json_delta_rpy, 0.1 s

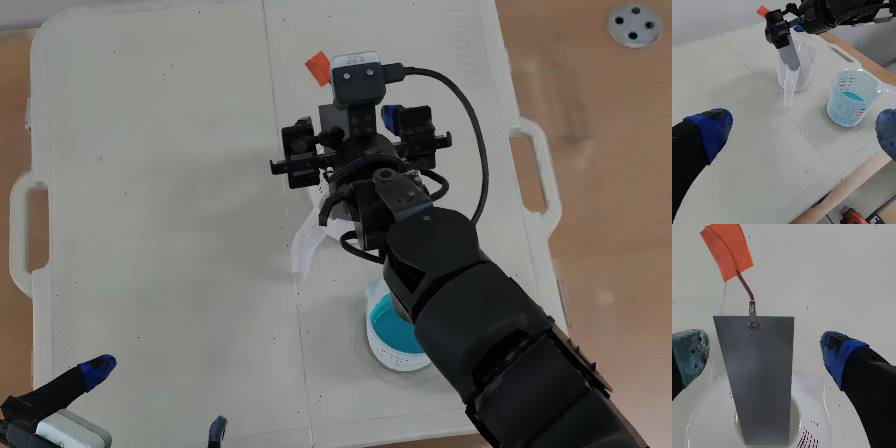R 488 -50 104, 78 6 -62, 7 -100 -2, 70. L 210 124 225, 78 -56 -28, -57 -82 6, 93. Camera 58 12 913, 37 -4 -93, -12 -99 0

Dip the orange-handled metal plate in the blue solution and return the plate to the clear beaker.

{"right": {"position": {"x": -0.3, "y": 1.5, "z": -0.2}, "rotation": {"roll": 0.5, "pitch": -0.1, "yaw": -0.3}, "grip": 0.32}}
